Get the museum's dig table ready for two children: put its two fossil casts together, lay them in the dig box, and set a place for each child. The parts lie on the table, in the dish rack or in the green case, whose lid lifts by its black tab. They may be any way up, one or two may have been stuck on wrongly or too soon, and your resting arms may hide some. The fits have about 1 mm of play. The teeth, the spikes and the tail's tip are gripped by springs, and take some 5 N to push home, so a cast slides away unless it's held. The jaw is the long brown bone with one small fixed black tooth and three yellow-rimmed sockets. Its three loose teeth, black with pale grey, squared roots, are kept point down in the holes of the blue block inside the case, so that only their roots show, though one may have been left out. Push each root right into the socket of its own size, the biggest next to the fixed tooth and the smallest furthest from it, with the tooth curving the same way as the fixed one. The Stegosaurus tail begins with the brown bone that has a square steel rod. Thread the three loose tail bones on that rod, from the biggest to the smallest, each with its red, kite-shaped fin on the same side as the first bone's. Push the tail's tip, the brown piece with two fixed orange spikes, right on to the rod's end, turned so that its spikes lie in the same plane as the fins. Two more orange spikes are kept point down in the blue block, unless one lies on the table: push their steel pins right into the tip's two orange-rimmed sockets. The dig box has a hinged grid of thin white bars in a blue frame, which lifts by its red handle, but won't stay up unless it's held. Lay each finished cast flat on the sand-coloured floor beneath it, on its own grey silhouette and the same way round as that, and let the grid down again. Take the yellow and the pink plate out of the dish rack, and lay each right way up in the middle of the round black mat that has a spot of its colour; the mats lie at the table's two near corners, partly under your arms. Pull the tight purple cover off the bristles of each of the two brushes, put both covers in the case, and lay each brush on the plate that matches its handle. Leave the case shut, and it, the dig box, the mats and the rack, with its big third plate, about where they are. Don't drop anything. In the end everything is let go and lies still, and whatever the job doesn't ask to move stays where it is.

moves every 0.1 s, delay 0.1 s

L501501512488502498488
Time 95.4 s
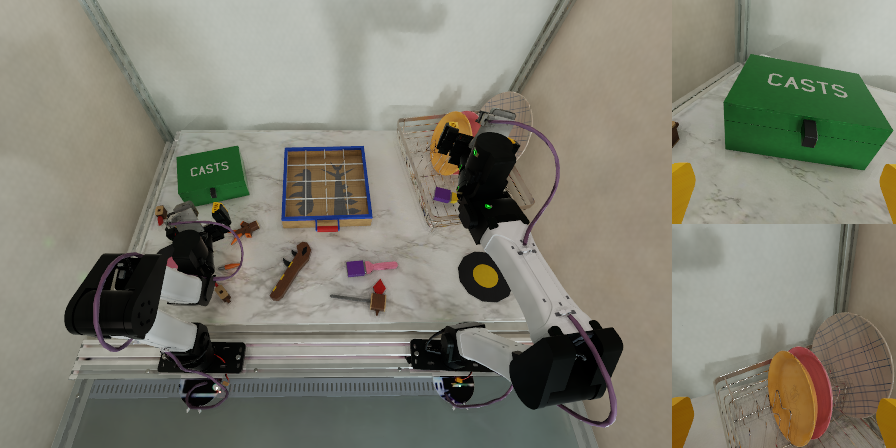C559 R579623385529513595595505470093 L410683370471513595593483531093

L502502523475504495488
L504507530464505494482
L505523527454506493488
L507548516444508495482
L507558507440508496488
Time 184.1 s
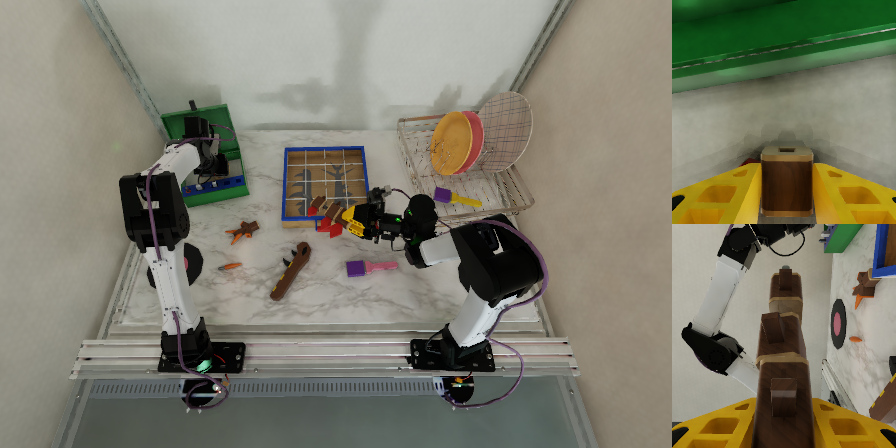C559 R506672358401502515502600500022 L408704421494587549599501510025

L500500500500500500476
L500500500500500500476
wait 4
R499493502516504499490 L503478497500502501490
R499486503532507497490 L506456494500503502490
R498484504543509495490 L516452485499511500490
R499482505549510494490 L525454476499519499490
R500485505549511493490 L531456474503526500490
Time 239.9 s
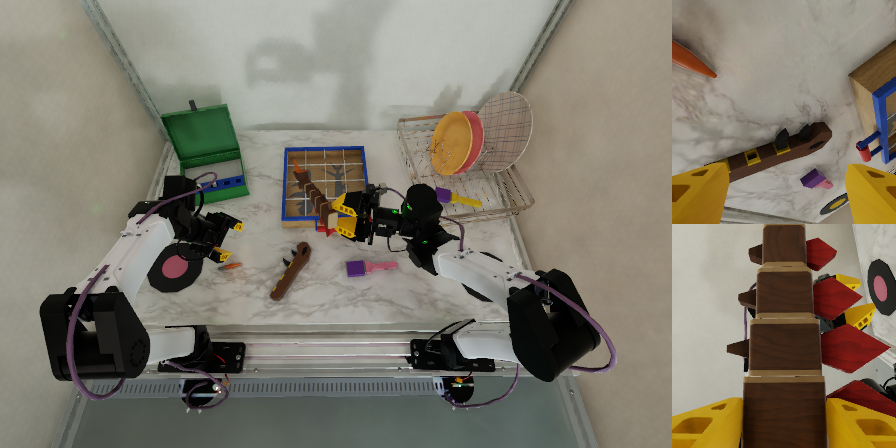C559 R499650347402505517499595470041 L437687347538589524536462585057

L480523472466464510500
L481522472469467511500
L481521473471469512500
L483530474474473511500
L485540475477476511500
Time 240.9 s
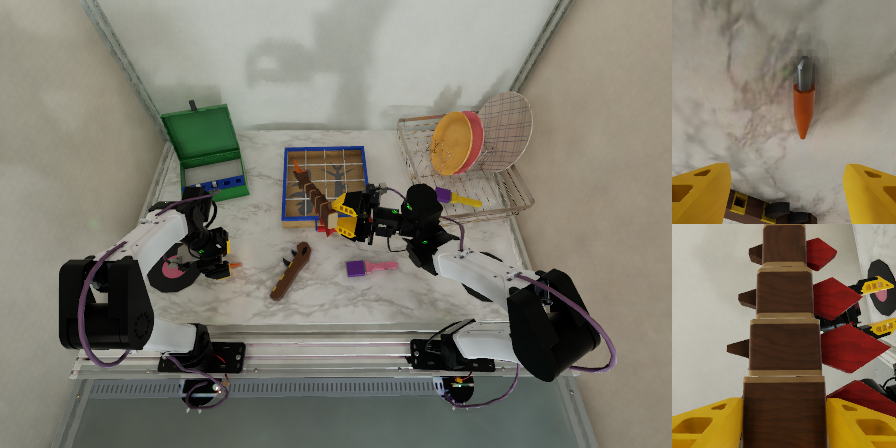C559 R499650347402505517499596471041 L431701339519598502480502598056

L496518487493504503500
L495509495496506504500
L493502504500507504500
L494502503500507504500
L494503501499506503500
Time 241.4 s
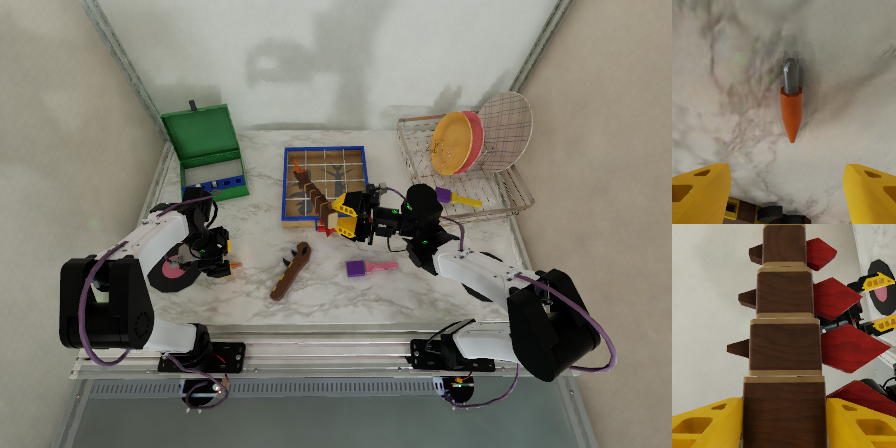C559 R499650347402505517499596471041 L431701342518598506481497598056

L494506496497506503500
L494507493496505503500
L494507493496505503500
L494507494496504503500
L494507493496504503500
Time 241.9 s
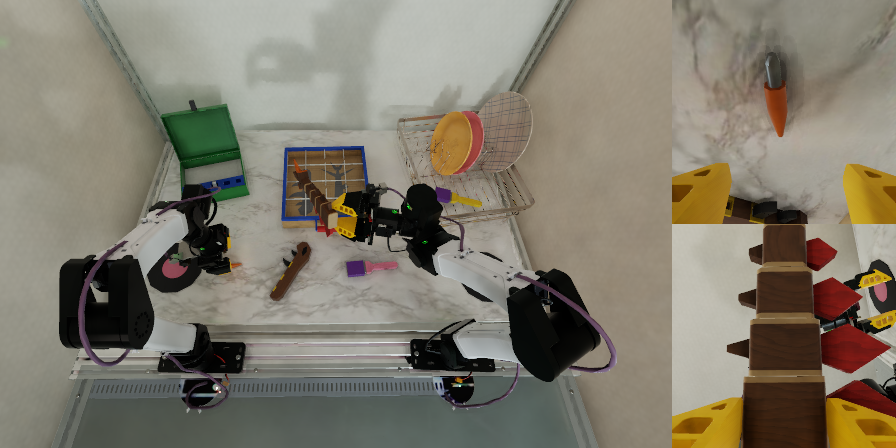C559 R499650347402505517499596471041 L431701343518598507482496598056

L494507493496504503500
L494507493495504503500
L494507493495504503500
L494507493496504503500
L494508493495504503500
L494508492495504503500
L492524483488500512500
L490540474482496521500
L490545474482496521500
L488543476485495517500
L485535480490496512500
L487531484492498509500
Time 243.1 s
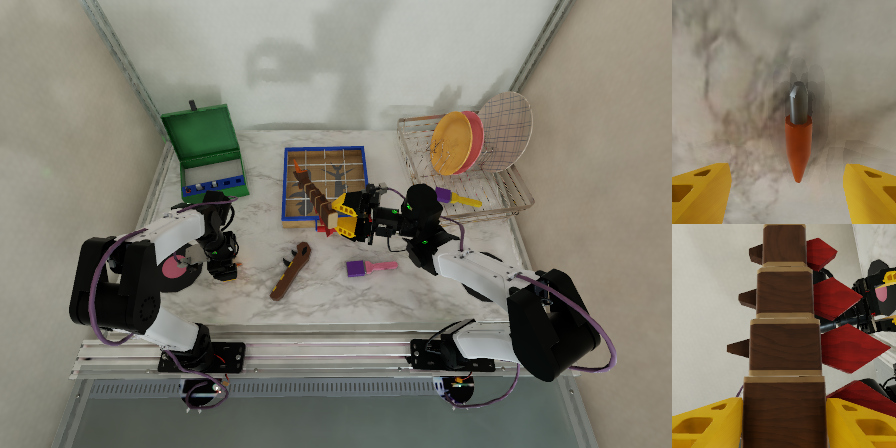C559 R499650347402505517499596471041 L431710341504600498479503598056

L490525483492501507500
L491520482492503506500
L496509492497502503500
L499500502501500500500
hold
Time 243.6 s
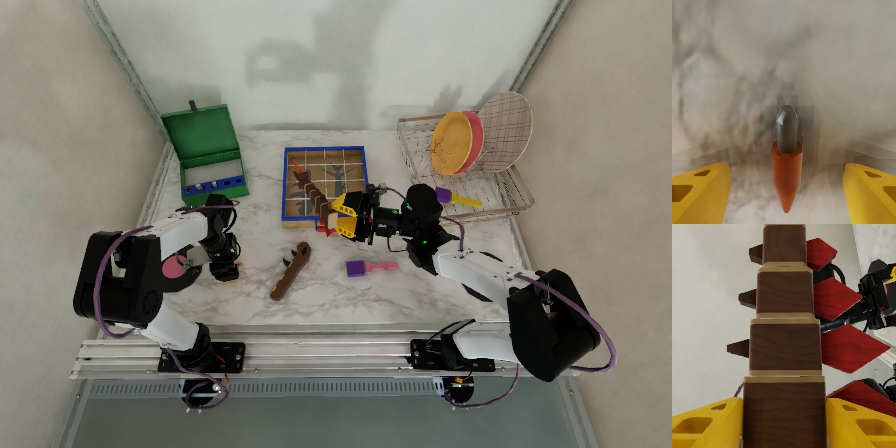C559 R499650347402505517499596471041 L430713342502600500476500597056

L499501497
L498502495
L498502494497501501500
L498503493496501501500
L498503493496502501500
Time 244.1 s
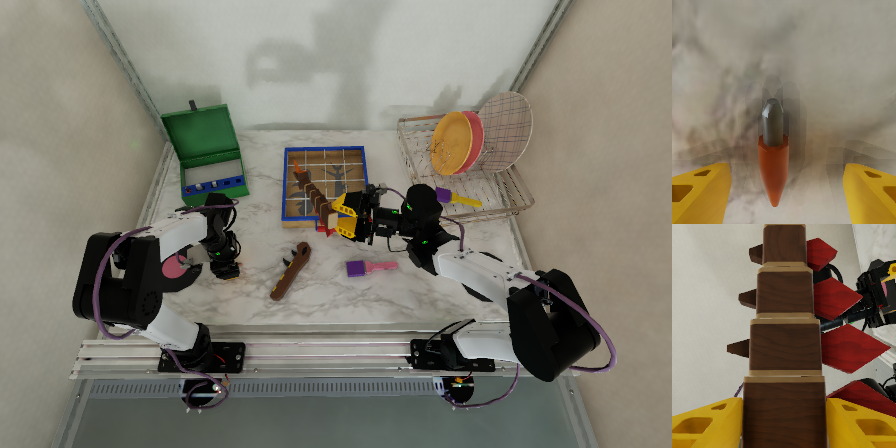C559 R499650347402505517499596471041 L430713343502600503475498597056

L498503493496502501500
L498503492496502501500
L498503492496502501500
L498503492496502501500
L498503492496502501500
L498503492496502501500
L498503492496502501500
L495510475489504502500
L492516459481506503500
L492515460482504503500
L493515464484502503500
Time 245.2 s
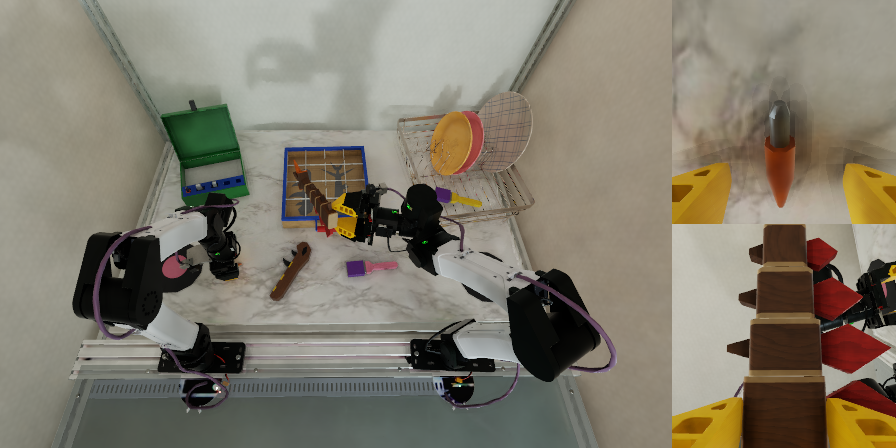C559 R499650347402505517499596471041 L430713342502600499476501597056

L497505488495500501500
L500498507503499500500
L500498506503499500500
L500498506
L500499505
L500499505
L500499505
L500499505
L500499504
L500499504
L500499503
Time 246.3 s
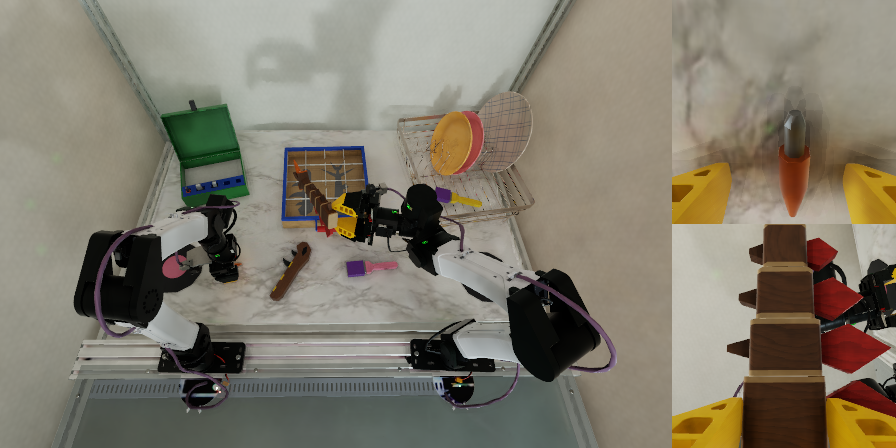C559 R499650347402505517499596471041 L430713341502600498477502597056

L500499502
L500499502
L500499502
L500499502
L500499502
L500499502
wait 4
L500500499500500500462
L500501499499500500462
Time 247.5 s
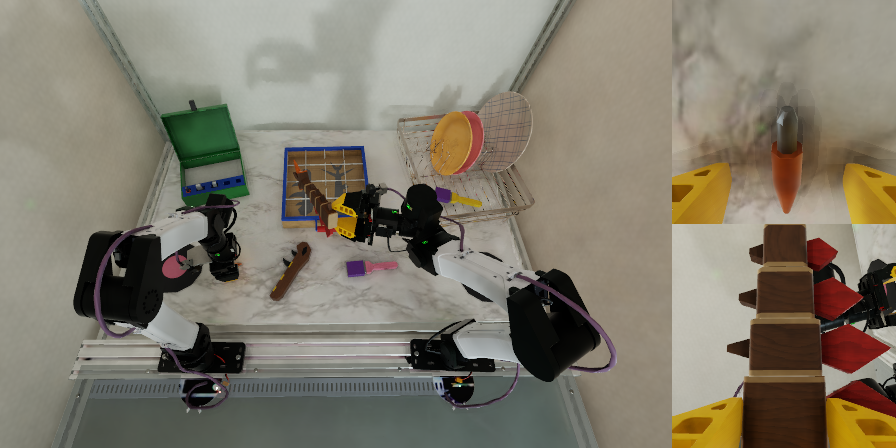C559 R499650347402505517499596471041 L430713342502600499476501597048

L500501498499500500462
L500501498499500500481
L500501498499501500489
L500501498499501500489
L500501498499500500489
L500501498
L500501498
L500501498
L500501498
L500501498
L500501498
L500501498
L500501498
L500501498
L500501498
L500501498
L500501498
L500501498
R505487495495508497490 L500484498500502500490
R509473489490515493490 L501467498501503499490
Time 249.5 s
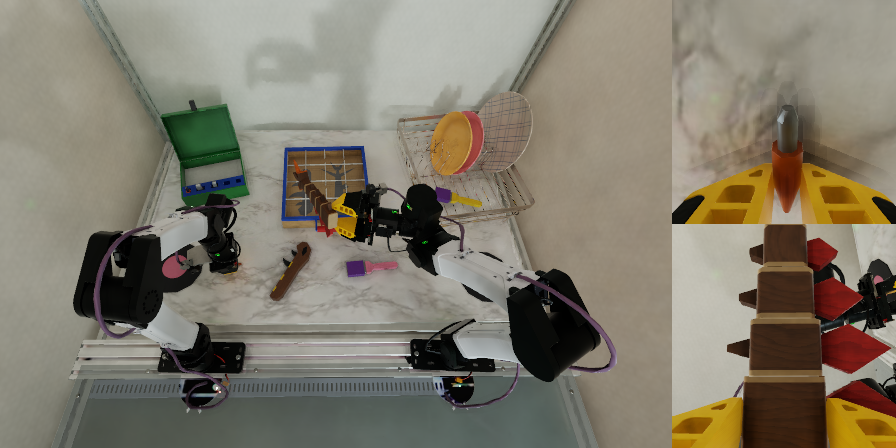C559 R499650347402505517500595470041 L430713342502600500476501597012

R511473489489517492490 L508460502505510496490
R510481498488517492490 L514461504508516493490
R507501511489514492490 L521479503511526491490
R504516515489511491490 L526493504514533489490
R503515513491508494490 L529497508518537488490
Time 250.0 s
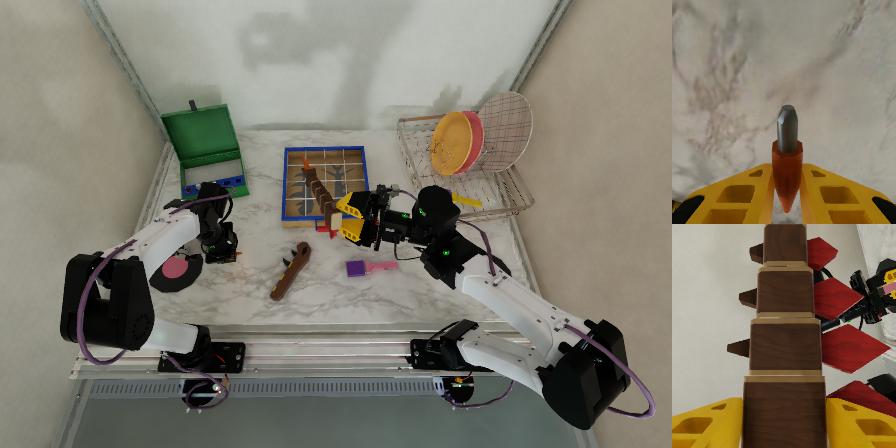C559 R502639340404509527500594467041 L434701345508599511489490599012

R501506511494506496490 L531498513522539488490
R499507511495504498490 L532494519526540489490
R498510511495502498490 L533490523530541489490
R498509511495502498490 L533488524532541491490
R498507511496503499490 L533487524534540492490
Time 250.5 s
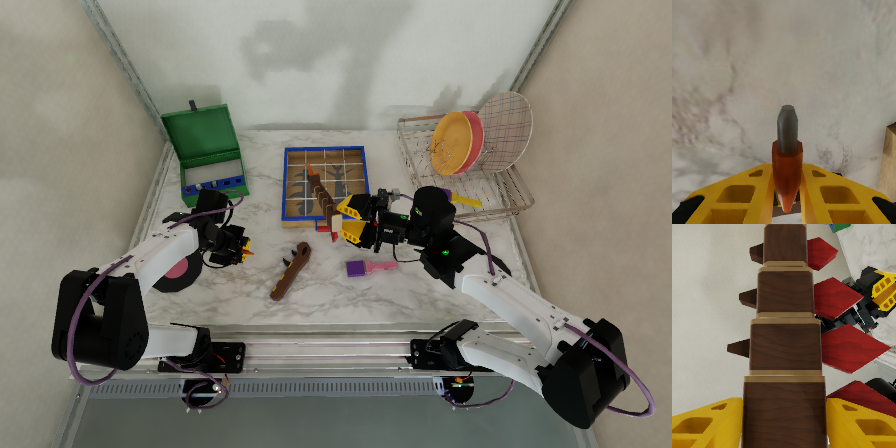C559 R502643341405515528503593462041 L443700347527593524528468590012

R499504509497503499490 L534486524536540493490
R500502509497503500490 L533485524538539493490
R500502509497503500490 L533487524538539494490
R500502509497503500490 L533488524538538495490
R500502509497502500490 L533486524540537496490
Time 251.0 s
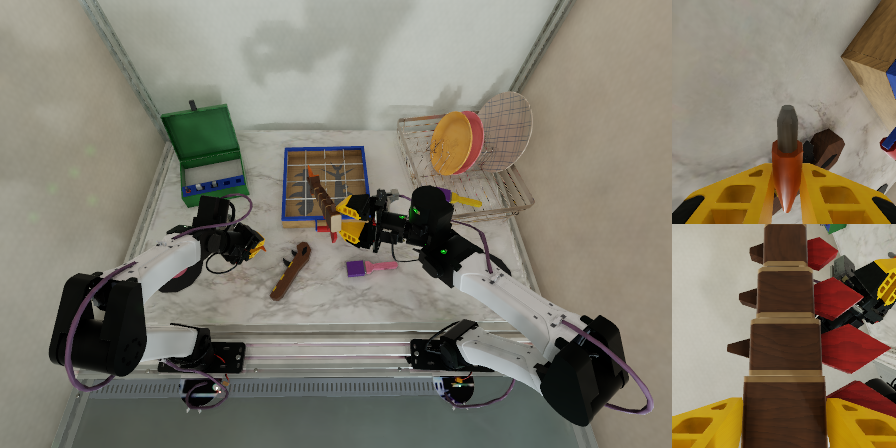C559 R502644341405515528503592461041 L452699353547580537558440556012

R500502509497502500490 L532487522541536497490
R499501508 L531486521543535497490
R499499506 L531484521545535498490
R499499506 L531482521546534498490
R500499506 L531480520548533499490
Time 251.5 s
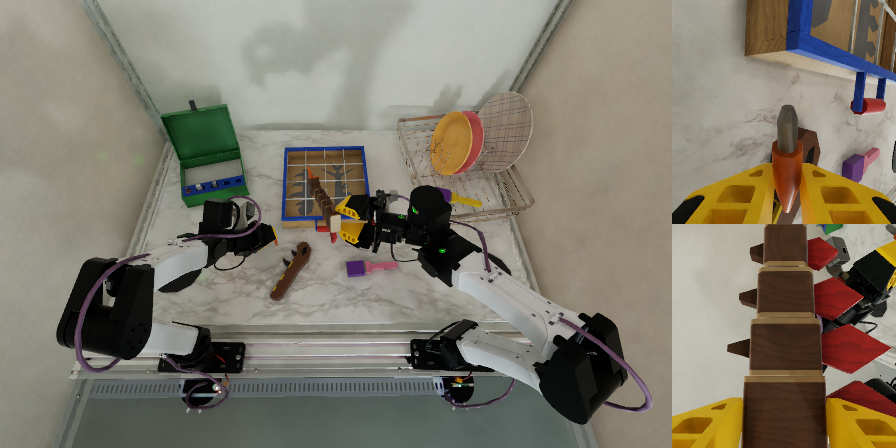C559 R502645342405516528504591459041 L462698358564563543569427505012

R500499506 L531475522550532499490
R500499506 L531471523552531499490
R500499506 L530469523554530499490
R500498506 L530467524555529499490
R499498505 L530465524557527499490
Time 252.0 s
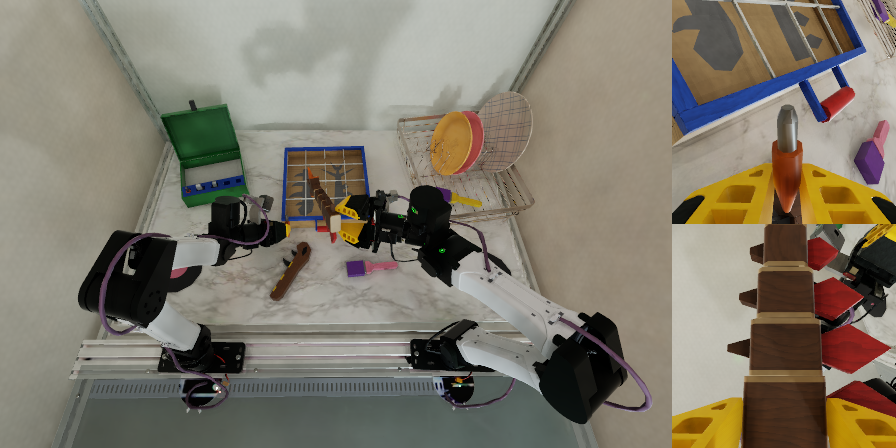C559 R502646342405517528504591458041 L472696365580543543560441447012

R500496504 L530464522558526498490
R500495504 L528466519558525499490
R500495504 L527469516557525499490
R500495504 L525470514556523499490
R500495504 L524472511554521499490
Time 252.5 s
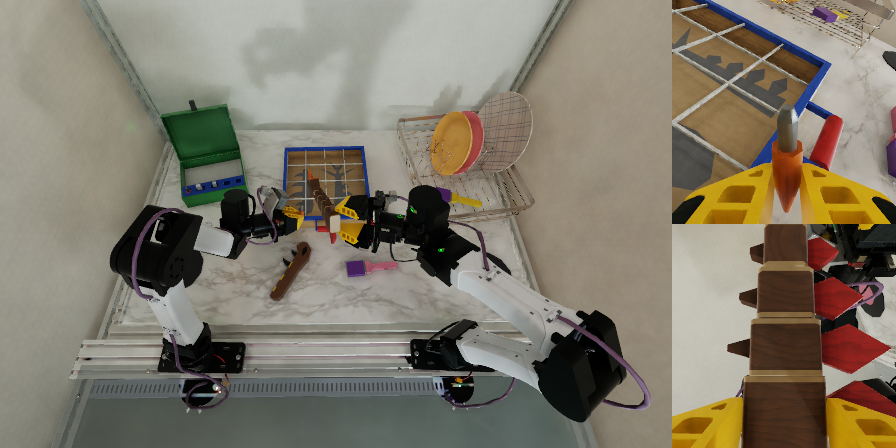C559 R502646342406517528504591458041 L480692373589524538543475413012

R500495504 L521465505545517499490
R500494503 L518458500537515499490
R500493503 L512457500526509499490
R501493503 L506458501519503499490
R501494503 L503464500513501498490
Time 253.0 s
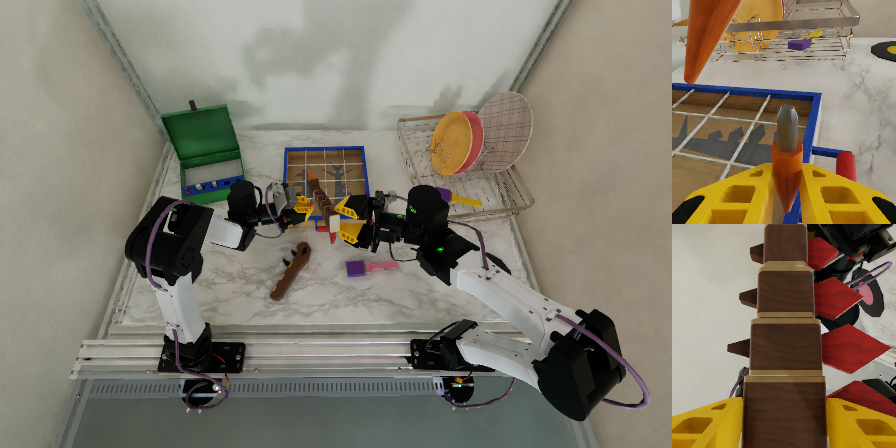C559 R501646342406517528504590457041 L487682376595512530529510405012

R501495502 L502472500509501498490
R500495502 L501482501508501499490
R500495502 L501487502507501500490
R500495502 L501486502507500499490
R500495502 L501485502507500499490
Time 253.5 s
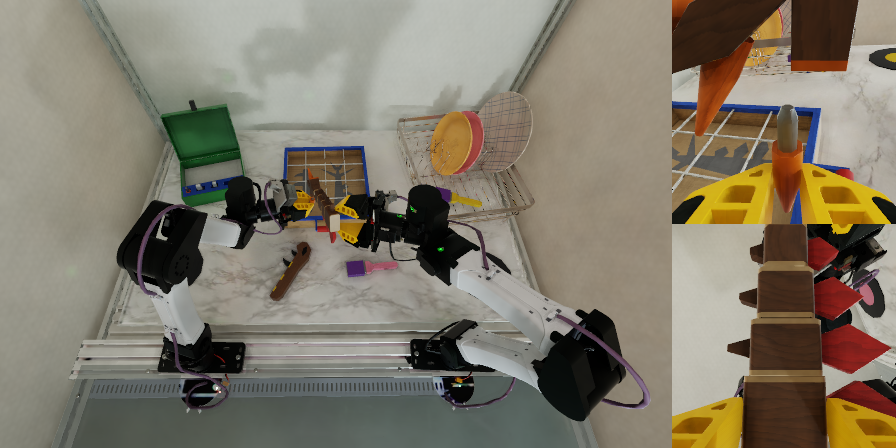C559 R502646343406517528504590458041 L488679375595512530528512405012

R500495502 L500487502507501499490
R501495502 L498490502506502499490
R501497501 L498490502507502499490
R501498501 L498489502507502499490
L498489502507502499490
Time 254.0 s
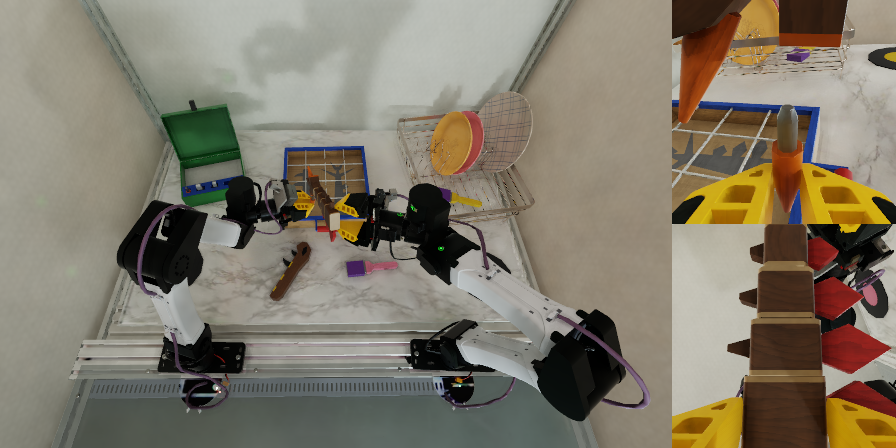C559 R501645343406516528503591458041 L488680375595512529528511405012

L498489502507502499490
L498488502507502499490
L498488501508502499490
L498488501508502498490
L498488502508502498490
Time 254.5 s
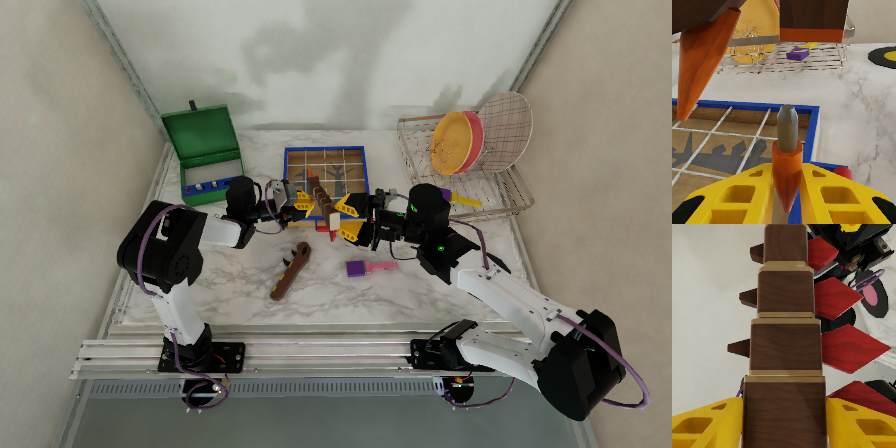C559 R501645343406516529503591458041 L488680375595512529528511405012

L498488502508502498490
L498488501508502498490
L498488501508502498490
L498488501508502498490
L498488501508502498490
L501476496511503496490
L505464490514505494490
L505471489508501495490
L503483489499498497490
L502495490497498499490
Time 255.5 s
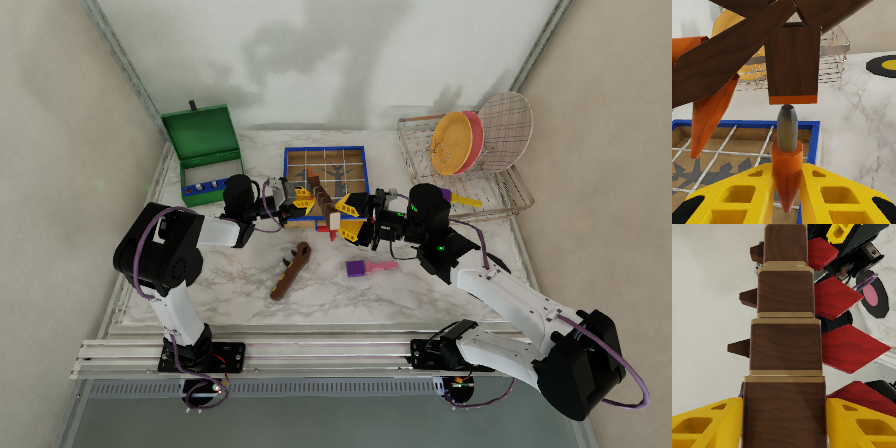C559 R502645343406516529503591459041 L488674374596507528527517405012

L500502494498497500490
L500503495498498500490
L500502495498498500490
L500503499496498500490
L500505502495498500490
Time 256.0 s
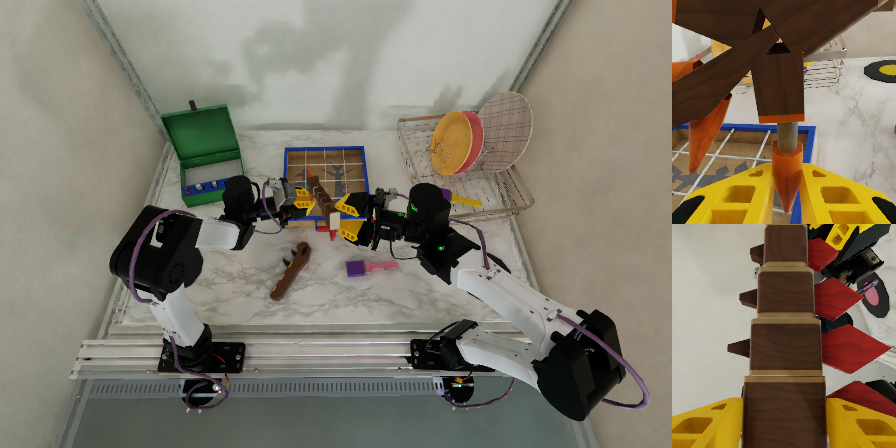C559 R501644343405516528503591459041 L489673373596507529527515405012

L500504502495498500490
L500504502495498501490
L500504502496498501490
L500503502497498501490
L500502503
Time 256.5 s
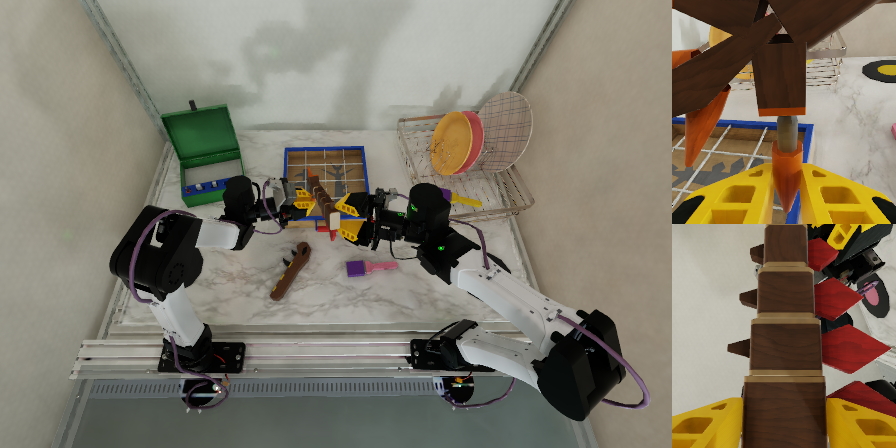C559 R501644343405516528503591459041 L489674373595508528527512405012

L500501503
L500501503
L500501503
L500501503
L500501503
L500500503
L500500502
hold
L501499502
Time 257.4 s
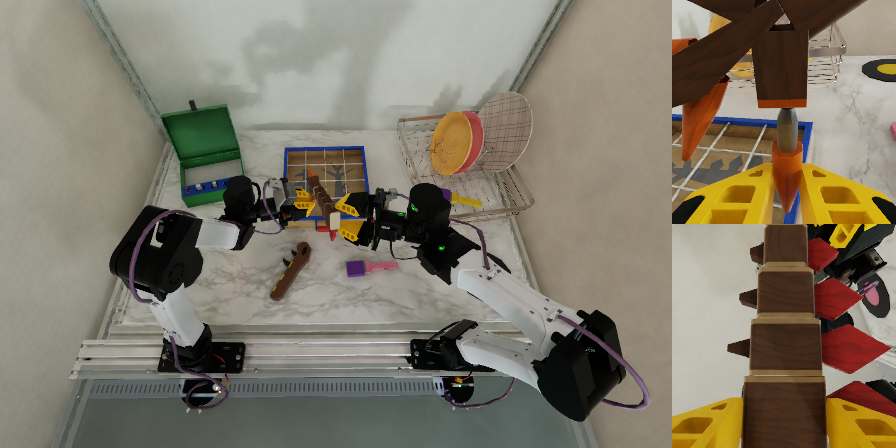C559 R502644343405516528503591459041 L489675373595509529527511405012

hold
L500494501500499498490
R500500500 L501489501501500496490
L501489501502500497490
L500490501505499497490
L500491502505499498490
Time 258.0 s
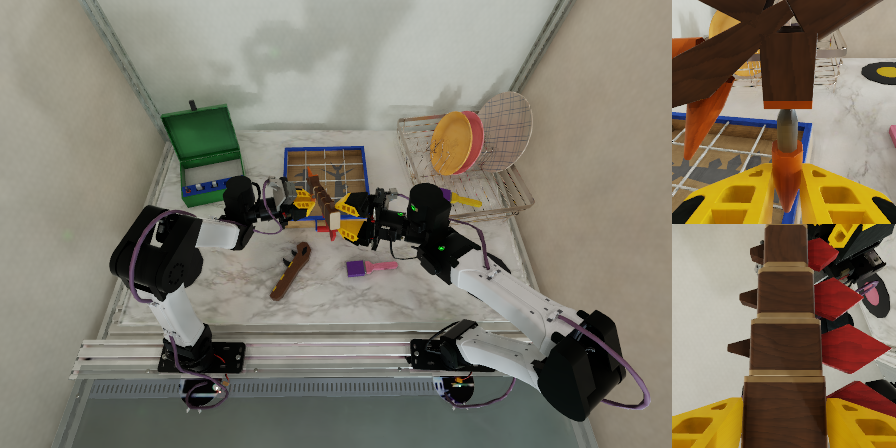C559 R502644343405516528503591459041 L489674373595509529528509404012

L500491501504499498490
L500497501500499499490
L500501500497499500490
hold
hold
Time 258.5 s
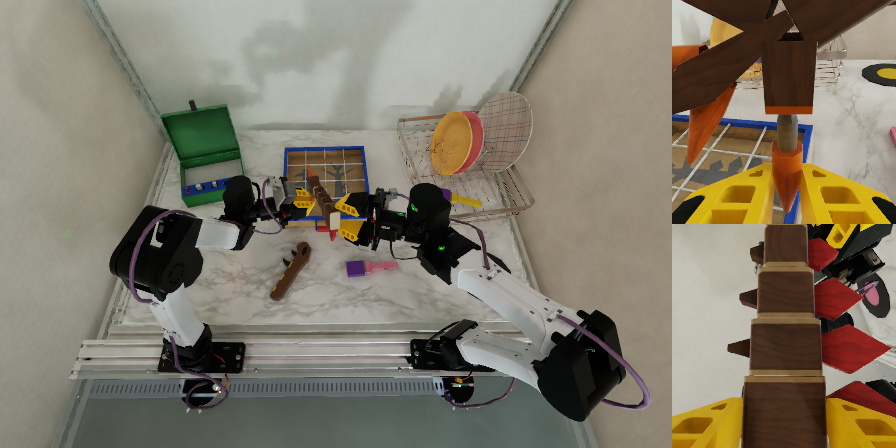C559 R502644343405516528503591459041 L489674373595508529528509405012

hold
hold
hold
hold
hold
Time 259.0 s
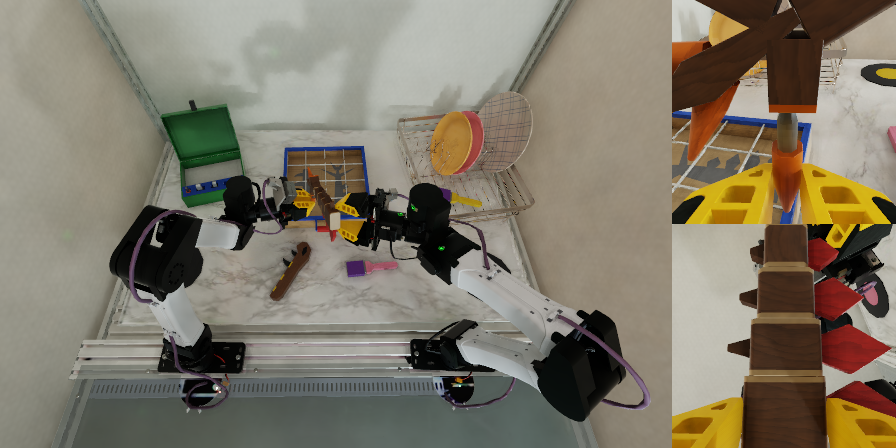C559 R502645343405516528503591458041 L489674373595509529528507404012

hold
hold
R498505502499500499490
R497512504497500498490
R497510504497500498490
R498510504
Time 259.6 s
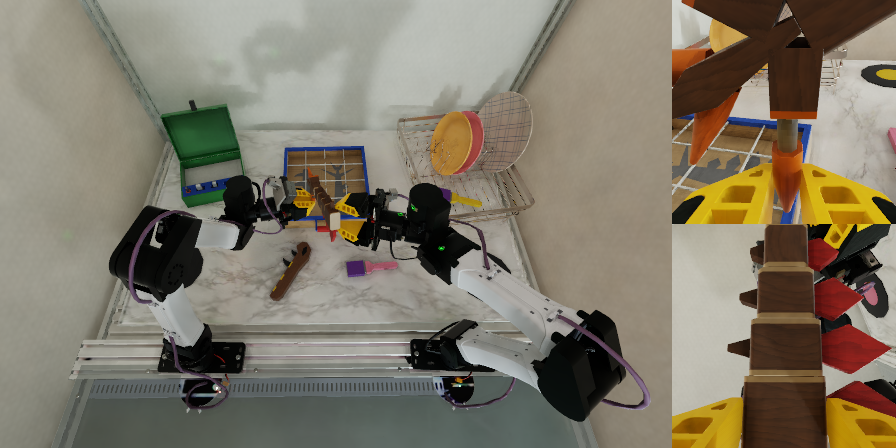C559 R502645343406516528503591458041 L489674373595509529529507404012

R498509503
R498509503
R498509503
R498509503
R498509503
R498508503
R498506502
R499504501
R500503501
R499503501
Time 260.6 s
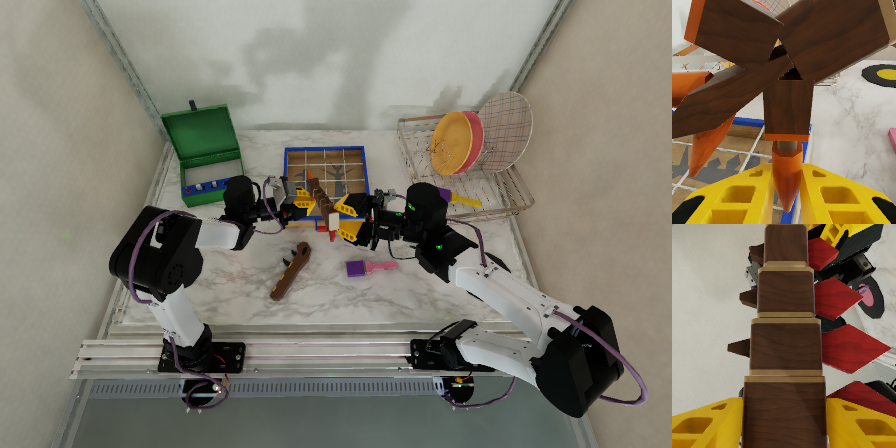C559 R501646344406518528504590457041 L489674373595509529529507405012

R499503500
R500503500
R500503500
R500503500
R500502500
R500503500
R500502500
R500503500
R500510499496500498490 L500492500503500500490
R501517498493500496490 L501483500506500500490
R506541492481502491490 L503465498513501498490
R510565485470503485490 L504451497519503495490
R515590479458504479490 L506437495526505493490
R520613474448506473490 L507425494531506491490
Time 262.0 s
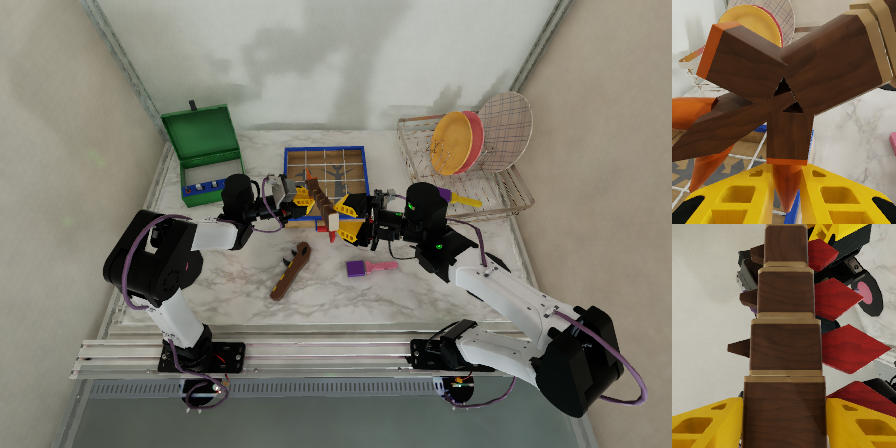C559 R501646343405518527505590456041 L489671372595509531530509405012

R520615474447506473490 L507427495531506491490
R521615473448506473490 L506427495530506491490
R517585479462505480490 L503465499514503496490
R512556486475504487490 L500503502499500501490
R506525494489503494490 L500501502
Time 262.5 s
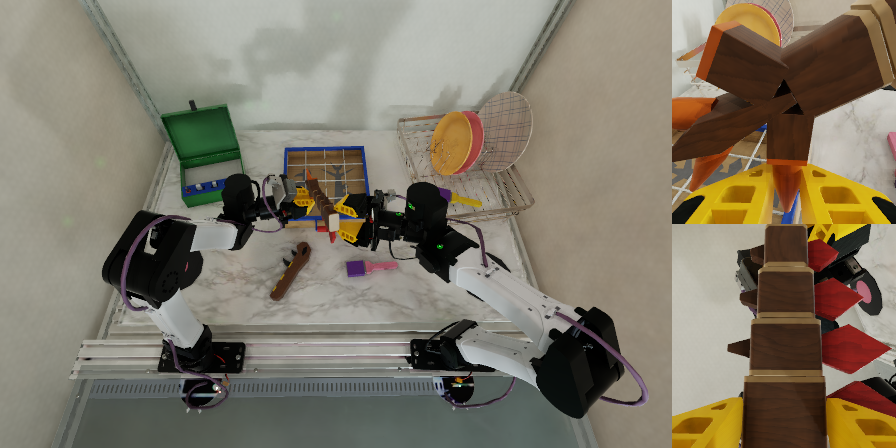C559 R501646343406519527505589456041 L489672372595510530530507405012

R499496503504501502490 L500496503
R499496503504501502490 L500493504504500499490
R499497503503501502490 L499493504504500499490
R499497503503501502490 L500493504504500499490
R499497503503501502490 L499493504504500499490
R499497503503501502490 L500493504504500499490
R499497503502501502490 L500493504504500499490
R499497503502501501490 L500493504504500499490
R500497502 L499493504504500499490
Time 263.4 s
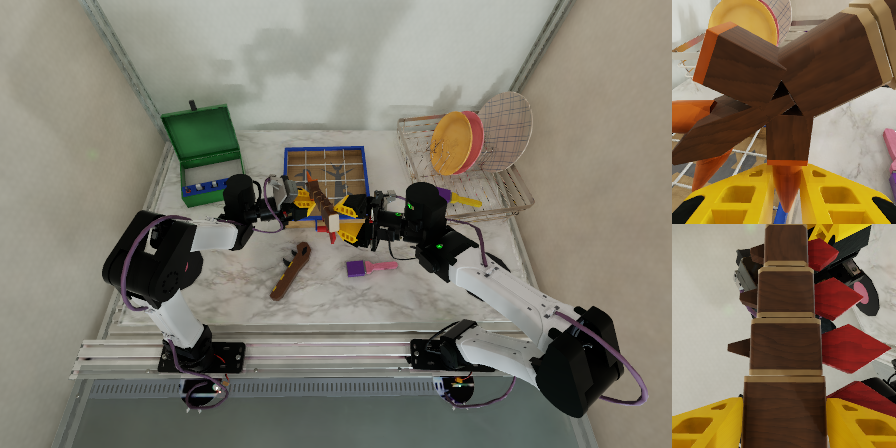C559 R501647343406520527506589455041 L489673372595511530529506405012

R500497502 L500493504504500499490
R500497502 L500493503504500499490
R500497502 L500493503504500499490
R500497502 L500493504504500499490
R500498502 L500493504504500499490
R506527493488502494490 L501473501513502496490
R513557483473504486490 L503454498521503494490
R519586474459505479490 L504435495529504491490
R525616466445506471490 L504418492537505488490
R527632463438507468490 L505417492538505488490
R530648459431507464490 L504415492539505487490
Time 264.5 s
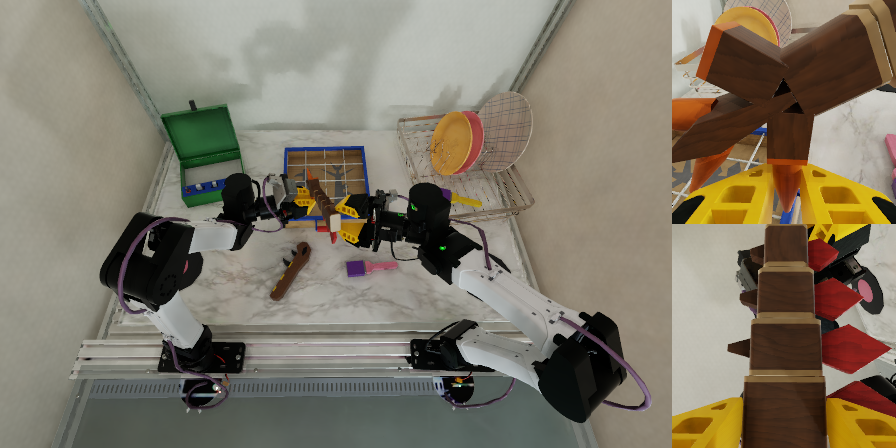C559 R502645342405518527505590456041 L489670371595509530529509405012

R527632462438507468490 L503432494531504490490
R524618466445506471490 L502448495524503492490
R518587475459505479490 L500480498511501497490
R512559485473503486490 L498511502497498501490
R505531495487502493490 L498509502
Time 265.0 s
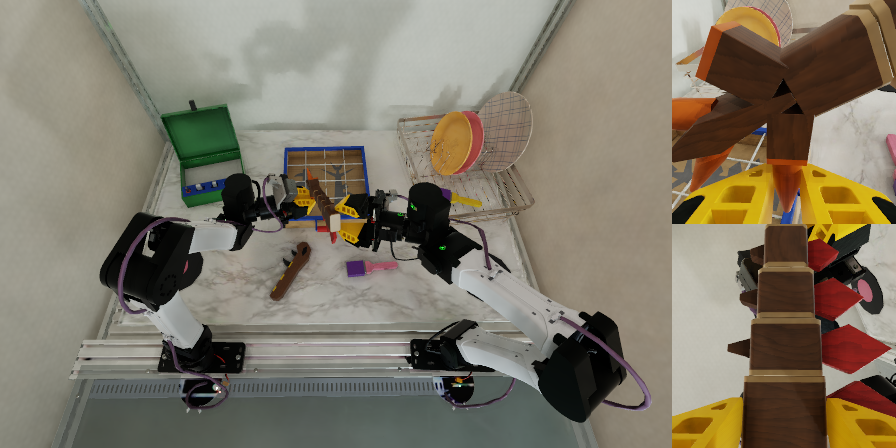C559 R502645342406519527505590456041 L489670371595509530529509405012

R498503505501500500490 L498505503
R498504505 L499503503
R498504504 L499502503
R499504502 L499502501
R500504501 L499502501
